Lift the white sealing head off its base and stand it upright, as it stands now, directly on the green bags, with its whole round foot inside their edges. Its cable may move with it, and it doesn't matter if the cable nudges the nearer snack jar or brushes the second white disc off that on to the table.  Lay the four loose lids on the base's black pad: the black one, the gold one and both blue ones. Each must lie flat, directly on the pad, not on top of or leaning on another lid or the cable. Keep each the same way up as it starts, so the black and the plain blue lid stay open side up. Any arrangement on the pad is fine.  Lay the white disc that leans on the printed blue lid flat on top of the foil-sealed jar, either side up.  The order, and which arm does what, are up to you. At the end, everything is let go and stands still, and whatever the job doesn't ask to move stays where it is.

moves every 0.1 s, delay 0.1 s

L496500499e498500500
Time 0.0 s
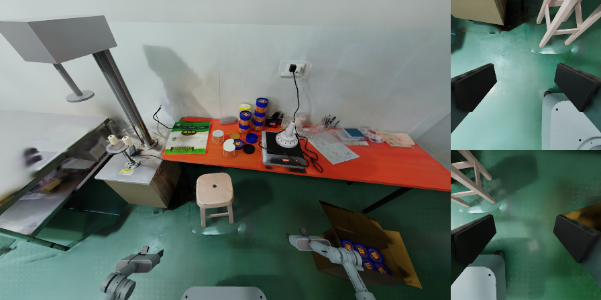C546 R605742309499591542600502497088e609647191 L406746289503591541600496501088e396643175 E500546

R502499502 L482499500498502503500e491500504
R502499502 L466499497496505506500e481500506
L450497496494507507500e472498508
L438493495492508508500e465497510
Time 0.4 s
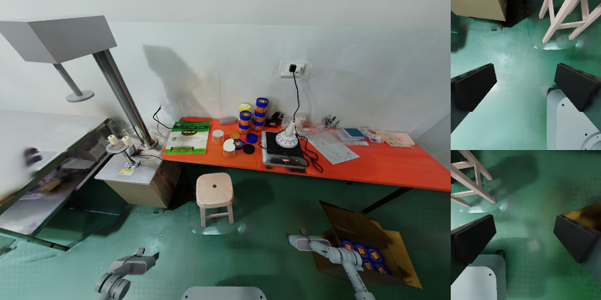C546 R605742309499591542600502497088e609647191 L397747286502593536600499497088e392642175 E500546

L429486496492510509500e459494512
L424479497491513508500e454491513
L423471498491514508500e451488516
L424461502491515507500e449484517
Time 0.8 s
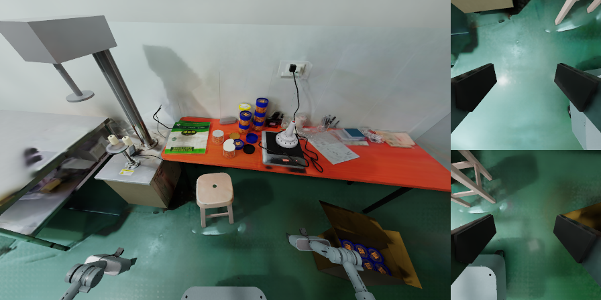C546 R605742309499591542600502497088e609647191 L369741282497597523598508480088e375639180 E500546

L428453504491518505500e448481520
L434445509492519504500e448477521
L442439510493520504500e450473521
L450433511494522502500e453471521
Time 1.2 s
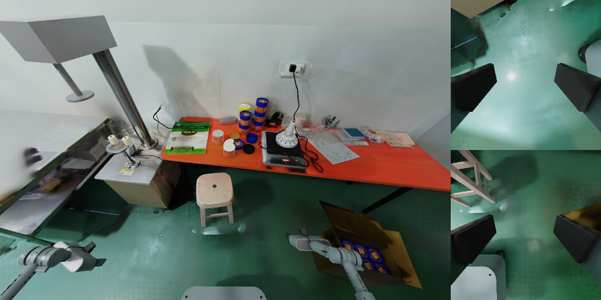C546 R605742309499591542600502497088e609647191 L342722282496599511588508453088e354631187 E500546

L458431511495523501500e457469521
L466431511496523501500e461468521
L474434510496522501500e466469520
L481438508497520500500e471471518
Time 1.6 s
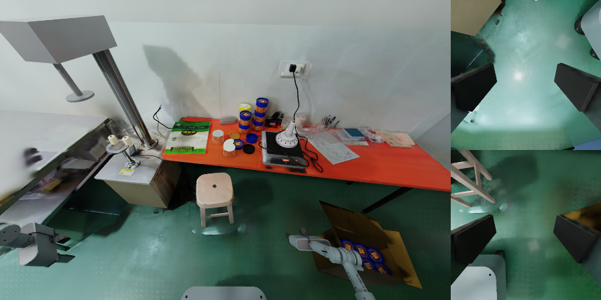C546 R605742309499591542600502497088e609647191 L328695285499600504567503426088e337619195 E500546

L486445507498518500500e476473516
L490455505498515500500e481477513
L493466504498512500500e487483511
L495479503499507501500e492490507
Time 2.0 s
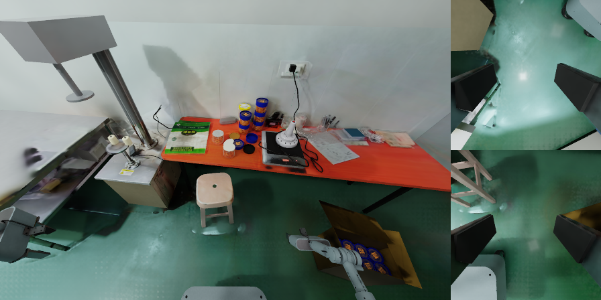C546 R605742309499591542600502497088e609647191 L324675286502600500546499411088e328609200 E500546

L496491503e497496503
L497497502
L498498501
L498497501
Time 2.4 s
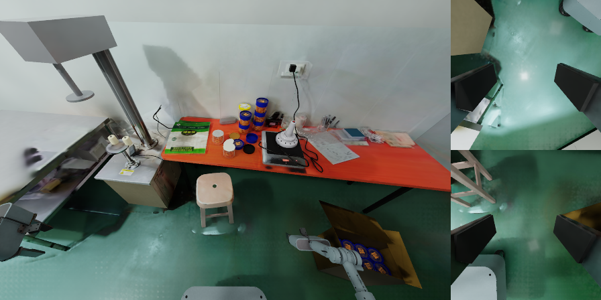C546 R605742309499591542600502497088e609647191 L323672287502600499543499410088e327607201 E500546

L497498501
L498499501
hold
hold
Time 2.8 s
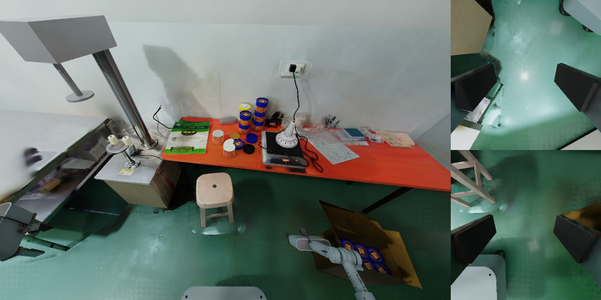C546 R605742309499591542600502497088e609647191 L323671287501600499542499409088e327607202 E500546

hold
B505499494
B510498489
B514497485
B518495482
B519495481
B519494480
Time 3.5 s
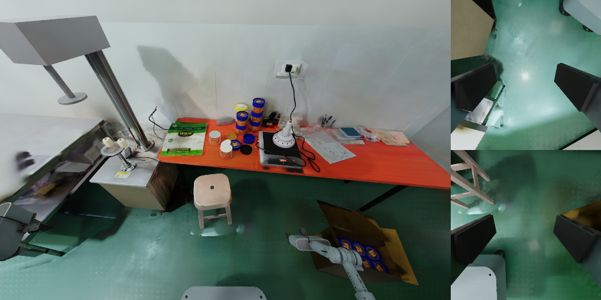C546 R602740309499591542600502497088e606645191 L321669288501600499542499409088e324604202 E500546

B519494480
B519494480
B519494480
B519494480
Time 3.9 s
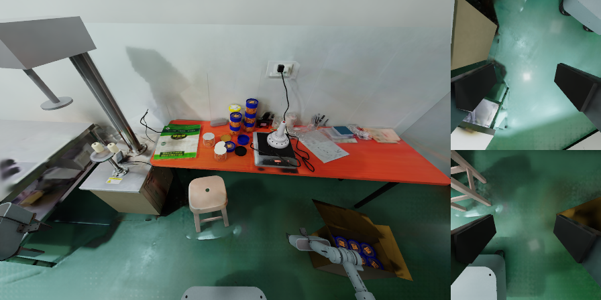C546 R602740305500591542600502497088e606646188 L320670285501600499542499409088e324605199 E500546

B519494480
B519494480
B520495480
B520495480
